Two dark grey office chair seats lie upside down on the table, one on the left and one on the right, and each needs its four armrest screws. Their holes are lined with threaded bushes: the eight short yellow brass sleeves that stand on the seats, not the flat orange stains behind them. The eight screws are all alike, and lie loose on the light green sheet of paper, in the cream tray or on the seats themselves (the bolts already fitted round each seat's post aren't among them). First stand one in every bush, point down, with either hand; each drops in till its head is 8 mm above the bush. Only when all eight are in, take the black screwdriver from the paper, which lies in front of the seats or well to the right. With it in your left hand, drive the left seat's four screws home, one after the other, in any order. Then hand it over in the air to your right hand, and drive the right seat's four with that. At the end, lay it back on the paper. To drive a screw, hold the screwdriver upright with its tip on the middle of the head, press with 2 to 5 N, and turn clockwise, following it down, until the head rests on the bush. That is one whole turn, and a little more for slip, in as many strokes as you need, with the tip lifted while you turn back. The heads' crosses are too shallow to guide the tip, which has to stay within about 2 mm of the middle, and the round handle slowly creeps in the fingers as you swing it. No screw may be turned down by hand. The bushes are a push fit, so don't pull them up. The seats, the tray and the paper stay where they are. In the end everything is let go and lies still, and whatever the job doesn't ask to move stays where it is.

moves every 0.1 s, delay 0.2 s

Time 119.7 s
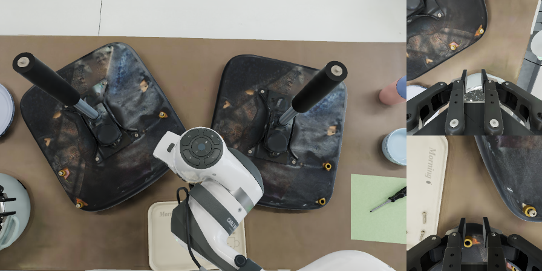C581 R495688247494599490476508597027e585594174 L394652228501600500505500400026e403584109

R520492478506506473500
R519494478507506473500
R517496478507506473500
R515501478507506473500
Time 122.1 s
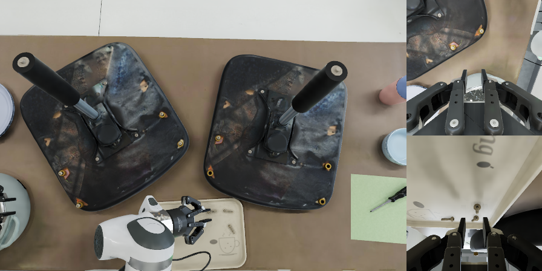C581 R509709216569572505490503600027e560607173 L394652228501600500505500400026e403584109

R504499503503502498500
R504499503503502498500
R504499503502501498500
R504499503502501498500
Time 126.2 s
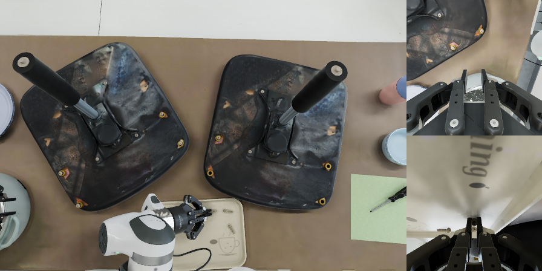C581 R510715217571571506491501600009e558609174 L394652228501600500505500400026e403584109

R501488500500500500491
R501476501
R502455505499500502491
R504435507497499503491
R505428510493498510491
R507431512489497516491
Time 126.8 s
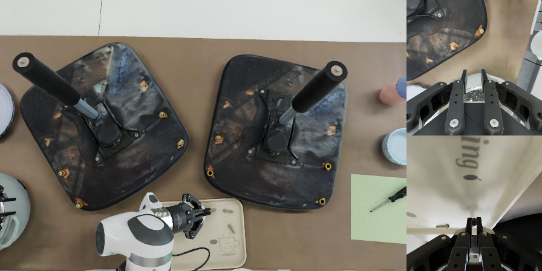C581 R508710219570571506492499600009e559608173 L394652228501600500505500400026e403584109

R510444512486497521491
R510459512485496523491
R511473510485495524491
R512482507486494524491
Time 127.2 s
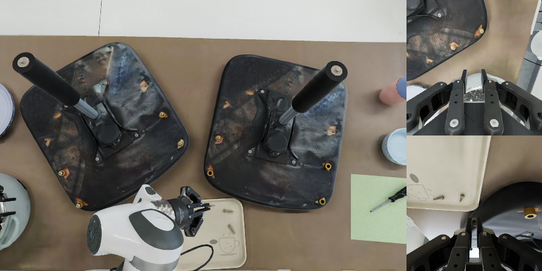C581 R507691225558581502488505599009e567600170 L394652228501600500505500400026e403584109

R511488504487493524491
R511489503488493524491
R510490502489493524491
R510490503490493524491
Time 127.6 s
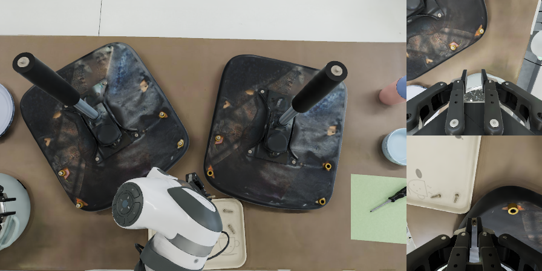C581 R507685231536593493481515597009e577593168 L394652228501600500505500400026e403584109

R509492503491493525491
R509493503491493525491
R509495503492493525491
R508496503492494525491
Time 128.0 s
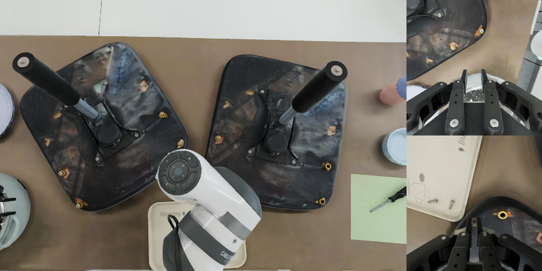C581 R508683236512598485470518594009e584590166 L394652228501600500505500400026e403584109

R507497504493494525491
R507498504493494526491
R506498505494494526491
R506499506495495526491
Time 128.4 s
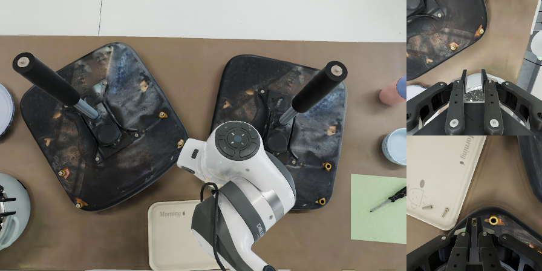C581 R508682240488596476460517590009e589588165 L394652228501600500505500400026e403584109

R506500507496495526491
R504502508496495526491
R503504508496496524491
R501507509497497522491
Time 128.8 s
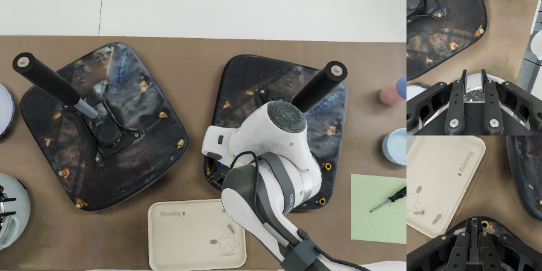C581 R509681244465589469451511586009e593588167 L394652228501600500505500400026e403584109

R500511508497498517491
R499514508498499513491
R497514504499500509491
R496512501499500507491
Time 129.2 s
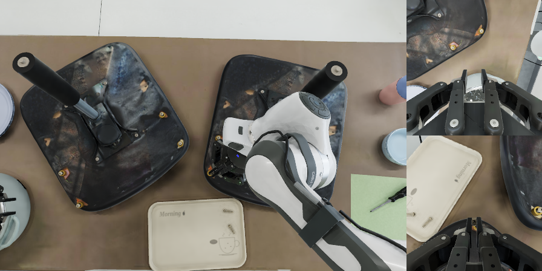C581 R511683248451580465446504584009e596589170 L394652228501600500505500400026e403584109

R496509499499500505491
R497508498500500504491
R497504498500501504491
R497504497500501504491
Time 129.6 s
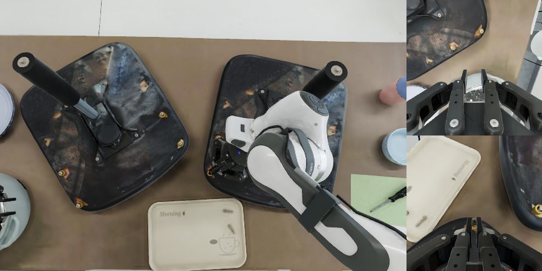C581 R511688249448577464445503584009e597591173 L394652228501600500505500400026e403584109

R498505497500501503491
R498506496500501503491
R498506496500501503491
R498505496500501503491
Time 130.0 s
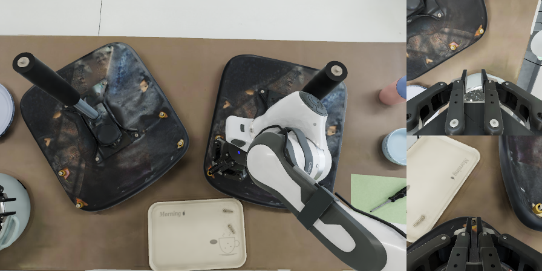C581 R510689249448577464445502584009e597592174 L394652228501600500505500400026e403584109

R497504496500500503491
R497503496500500503491
R497502496500500503491
R497501497500501503491
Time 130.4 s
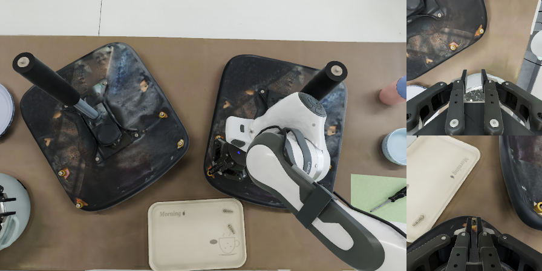C581 R511690249448577464445502584009e597592174 L394652228501600500505500400026e403584109

R497501497500501503491
R498501497
R499500497
R500499498
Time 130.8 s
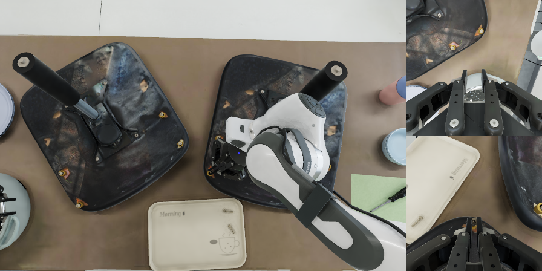C581 R510691249447576464446502584009e597592175 L394652228501600500505500400026e403584109

R501498499
R502498499
R502498499
R502498499
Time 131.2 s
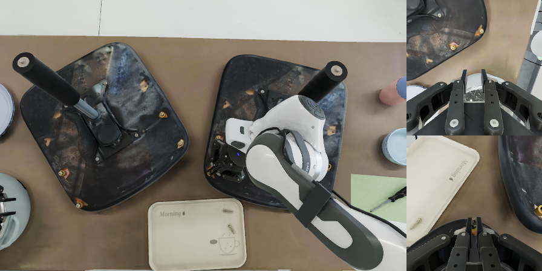C581 R509691248446576464446501584009e597592175 L394652228501600500505500400026e403584109

R501498499
R501498499
R501499499
R501499499
R501499499
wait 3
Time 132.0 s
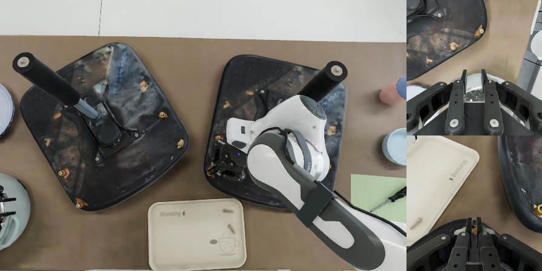C581 R510691248445576464446501584009e597592174 L394652228501600500505500400026e403584109

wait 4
R499501500
R499503500
R499505500
R499505500
R499504501
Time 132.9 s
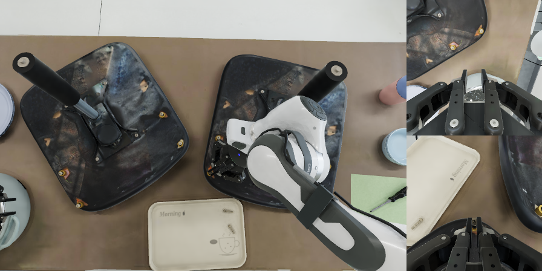C581 R510691248446576464446501584009e597592174 L394652228501600500505500400026e403584109

R499504502
R498503502
R498503502
R498503502
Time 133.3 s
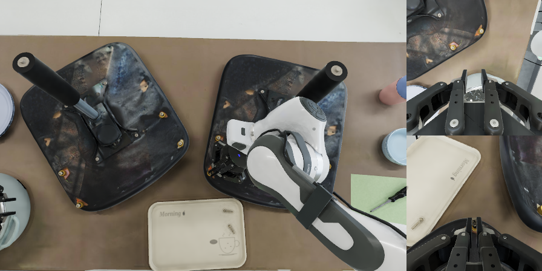C581 R510691248446576464446501584009e597592174 L394652228501600500505500400026e403584109

R498503502
R498504502
R498504501
R498503501
R498503501
R498503501
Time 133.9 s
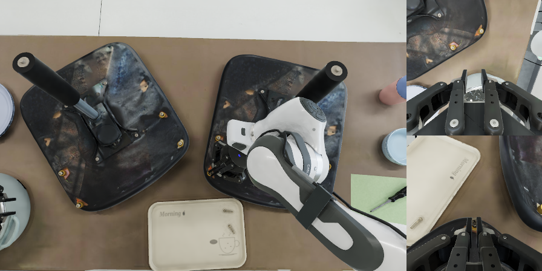C581 R510692248446576464446501584009e597592174 L394652228501600500505500400026e403584109

R498503502
R498504502
R498505501
R498505501
R498505501
R498505501
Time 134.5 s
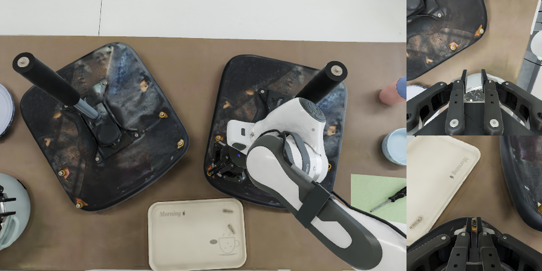C581 R510693248446576464446501584009e597592174 L394652228501600500505500400026e403584109

R498506501
R498506501
R499505501
R499503501
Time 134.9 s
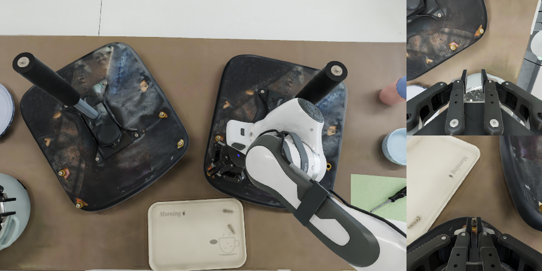C581 R510694248445576464446501584009e597592175 L394652228501600500505500400026e403584109

hold
hold
hold
hold
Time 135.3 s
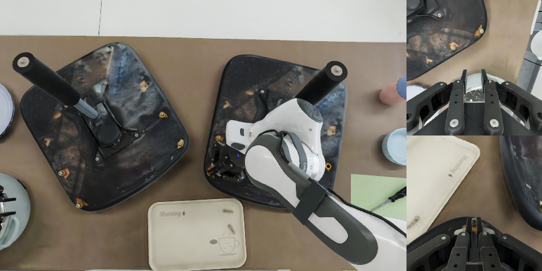C581 R510695248445576464446501584009e597593176 L394652228501600500505500400026e403584109

R499500501500500500518
R499500501500500500518
R500500501500500500518
R500500501500500500508
hold
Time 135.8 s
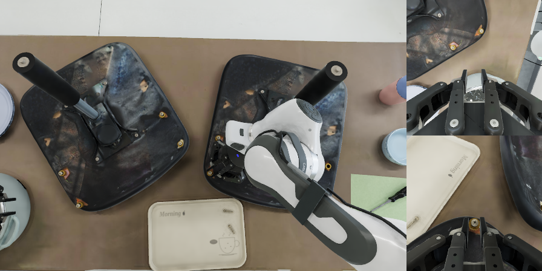C581 R510695248445576464446501584023e597593176 L394652228501600500505500400026e403584109

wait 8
R501490497500500499500
R502481493500500497500
R505477487500502489500
R508475479499504482500
R511477475499506475500
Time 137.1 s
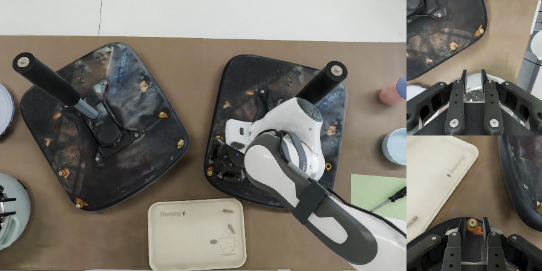C581 R509694249445576465446501584027e597592175 L394652228501600500505500400026e403584109

R513479473500507472500
R516483475500507471500
R518487477501508471500
R519490480501509472500
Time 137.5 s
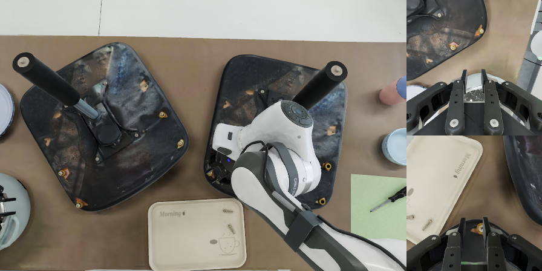C581 R509689244460585466452512587027e594590170 L394652228501600500505500400026e403584109

R519492481502509472500
R519493482502509472500
R518493482503509472500
R518493483504510472500
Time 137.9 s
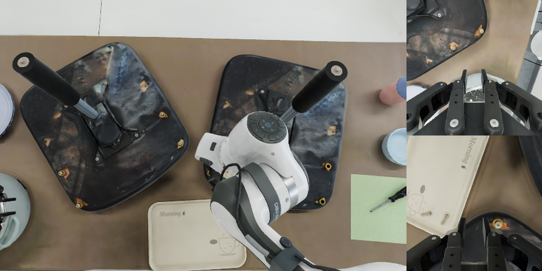C581 R511688239481593469463522590027e591588166 L394652228501600500505500400026e403584109

R517493484505510472500
R517495486506510472500
R516496487506510473500
R515499488506510473500
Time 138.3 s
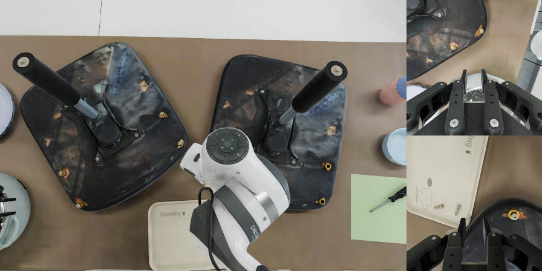C581 R514687234503596473477527594027e588588165 L394652228501600500505500400026e403584109

R514501489507510473500
R513503490508509473500
R512504491508509473500
R512505491509509474500
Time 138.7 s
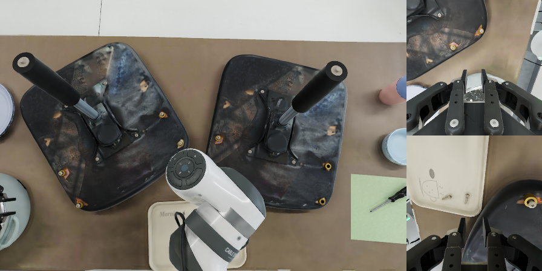C581 R516687228525594478492525596027e584590165 L394652228501600500505500400026e403584109

R512506491510509474500
R512508491511509474500
R512510490511508474500
R512519489512508475500
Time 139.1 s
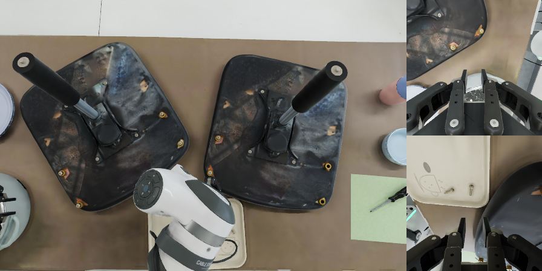C581 R518690224546587482505518598027e577593168 L394652228501600500505500400026e403584109

R512525489512507477500
R511522493510505481500
R510520497507503487500
R508516501505502492500
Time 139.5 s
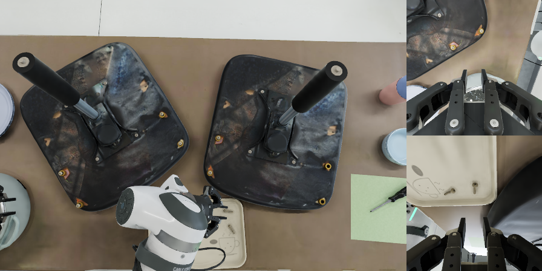C581 R520697219563576485514507599027e570598171 L394652228501600500505500400026e403584109

R508512503504502495500
R508509504504502496500
R506505505504501497500
R505505505504500498500
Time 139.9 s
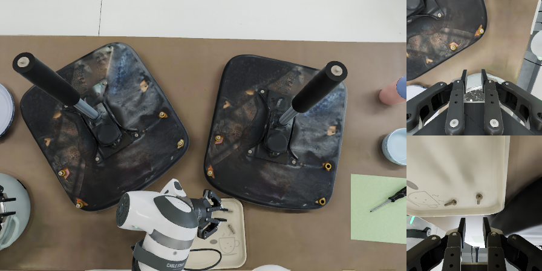C581 R521704216568572485517504599027e567602174 L394652228501600500505500400026e403584109

R504505505504500498500
R504506505504500498500
R505507505504500498500
R505506506504499498500
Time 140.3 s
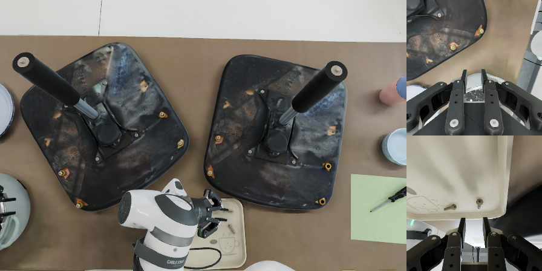C581 R522707216568571485517505598027e566603175 L394652228501600500505500400026e403584109

R505505506505499498500
R505504505505499498500
R505502505505500499500
R506500504504500499500
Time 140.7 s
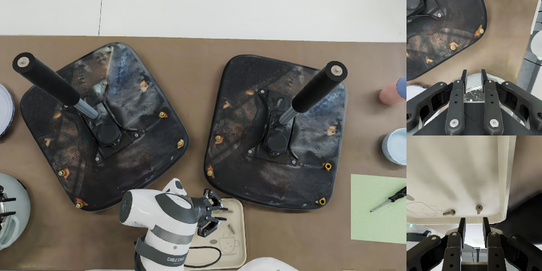C581 R522709216569571485517505598027e565604175 L394652228501600500505500400026e403584109

R506499505504500498500
R507498504504500498500
R507498504504500498500
R506498504504500498500
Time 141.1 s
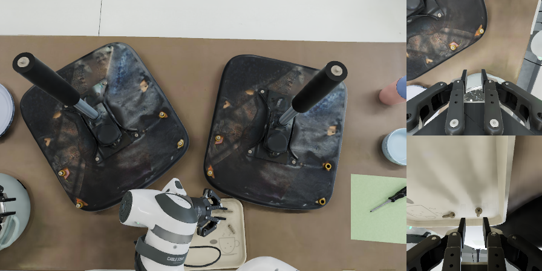C581 R521710216568571485517504598027e565605176 L394652228501600500505500400026e403584109

R506498503503499498500
R505498501
R504498500
R503498499
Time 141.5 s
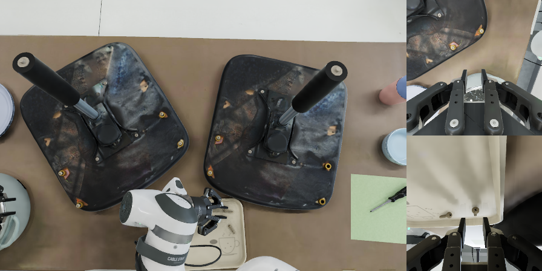C581 R522710218569571486517502598027e565605176 L394652228501600500505500400026e403584109

R501497499
R501497499
R501497500
R501497500
R501497500
R501498499
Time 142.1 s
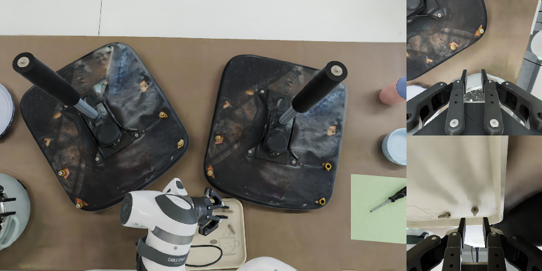C581 R523710218570570487517501599027e565605175 L394652228501600500505500400026e403584109

hold
hold
hold
hold
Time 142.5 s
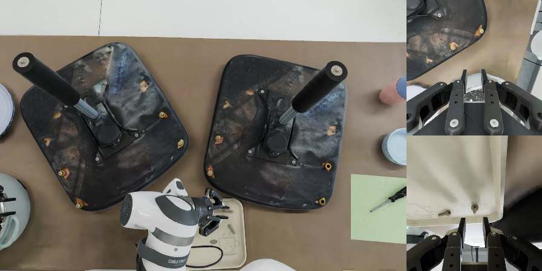C581 R523709217570570488517500599027e566604175 L394652228501600500505500400026e403584109

hold
R499504500
R499507500
R499510501
R499512501
R499512501
R499512502
R498512503
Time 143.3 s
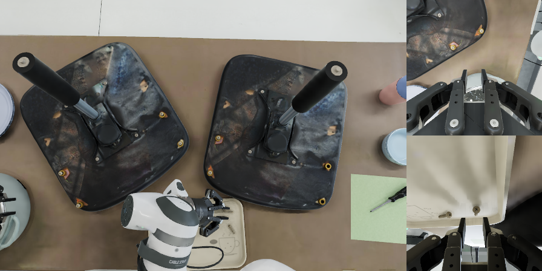C581 R523711217570570488516501599027e566604175 L394652228501600500505500400026e403584109

R498512503
R497512503
R497512503
R497511503
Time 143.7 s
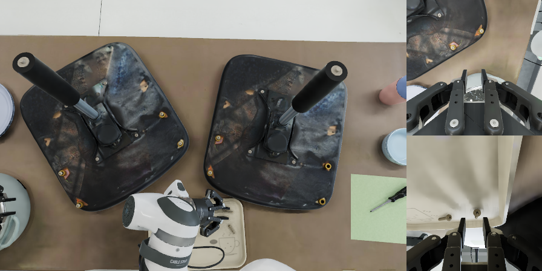C581 R524712217570571488516501599027e566604175 L394652228501600500505500400026e403584109

R497510503
R497509503
R497508503
R497507503
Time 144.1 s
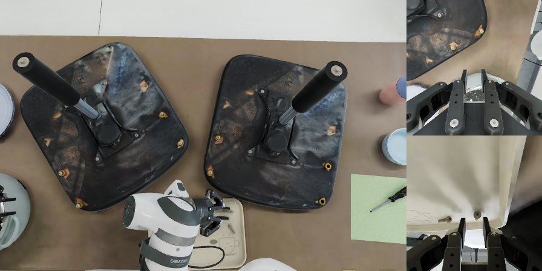C581 R524713217570571488516501599027e565604175 L394652228501600500505500400026e403584109

R497505503
R496502503
R496500503
R497500502
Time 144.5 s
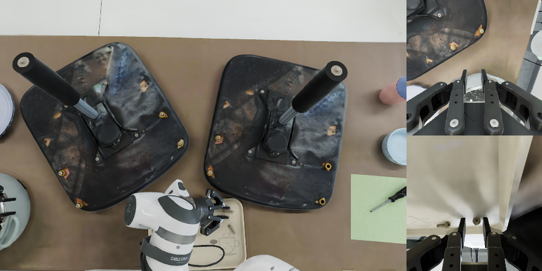C581 R524715217570570488516501599027e565605176 L394652228501600500505500400026e403584109

R498500501
hold
hold
hold
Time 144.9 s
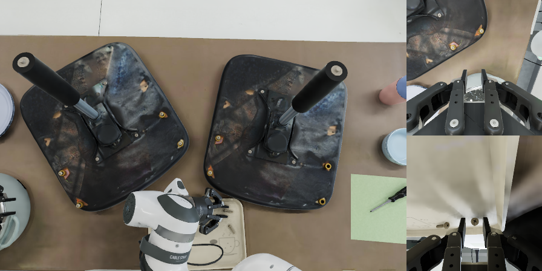C581 R523715217570571488517500599027e565606176 L394652228501600500505500400026e403584109

hold
R500499499500500500474
R500499499500500500474
R500499499500500500475
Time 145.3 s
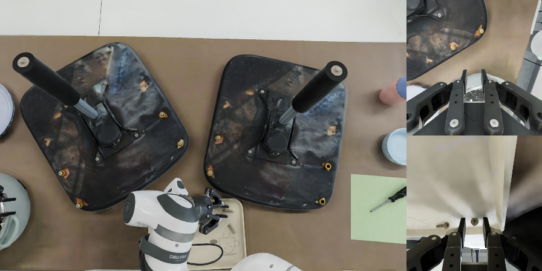C581 R523715218570571488517500599026e565606176 L394652228501600500505500400026e403584109

R500499498500500500490
R501499498500500500491
R501499498500500500491
R502487498500500500491
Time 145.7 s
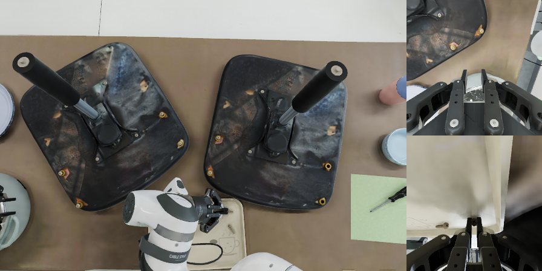C581 R523715218570571488517500599009e565606176 L394652228501600500505500400026e403584109

R503476498
R511455499499500502491
R520436500499500504491
R534428501497498512491
R547429499494498519491
R557443497493497524491
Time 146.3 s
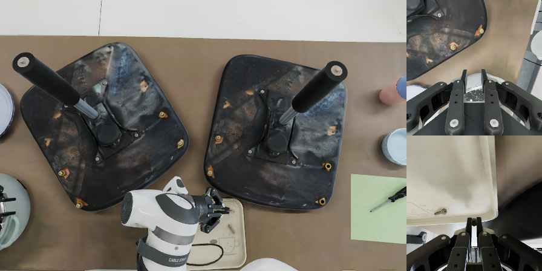C581 R523706220569571488516500599009e568602173 L394652228501600500505500400026e403584109

R561457495494496526491
R549476491497497519491
R546485489498496519491
R543490489498496521491
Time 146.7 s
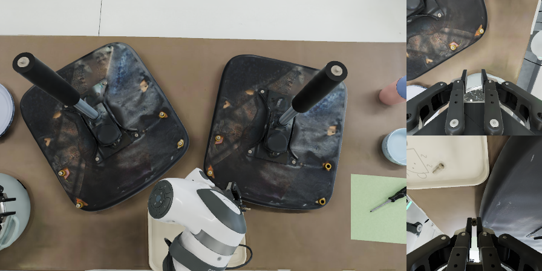C581 R535689223553584484513510599009e582589161 L394652228501600500505500400026e403584109

R545491492497495525491
R550489495497495527491
R552488495498495529491
R550489494499495529491
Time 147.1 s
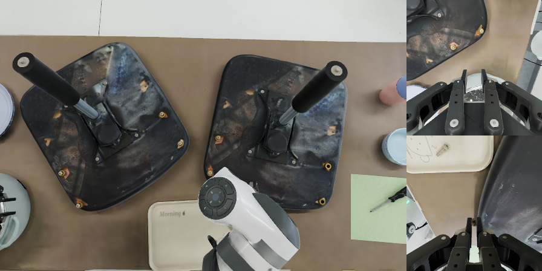C581 R544686223536592482505517598009e592582148 L394652228501600500505500400026e403584109

R547491493500495529491
R544494492501495528491
R542496493502495529491
R541497494502496529491
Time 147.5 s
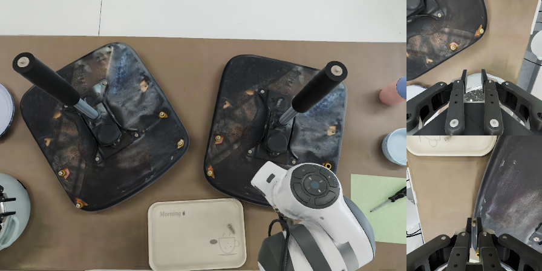C581 R558682225510597479494521598009e599580135 L394652228501600500505500400026e403584109

R540498494503496529491
R539498495503496529491
R538499496504496529491
R537499496504496529491
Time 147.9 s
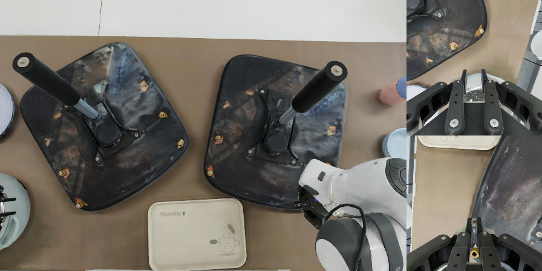C581 R570682226484596478483520597009e605579129 L394652228501600500505500400026e403584109

R537500496504496529491
R536500495503496529491
R532502496503497527491
R528505499502498524491
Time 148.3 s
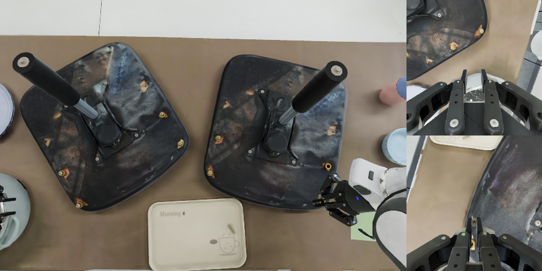C581 R583682227460589479473511596009e609579128 L394652228501600500505500400026e403584109

R517505500502499517491
R513506502501499512491
R509505503501499509491
R506503503501500507491
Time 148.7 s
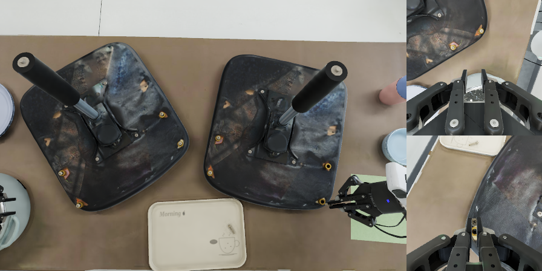C581 R592684226443580479469503595009e612580132 L394652228501600500505500400026e403584109

R504504503501501506491
R502505502501501505491
R500505501501501505491
R499506501501501504491
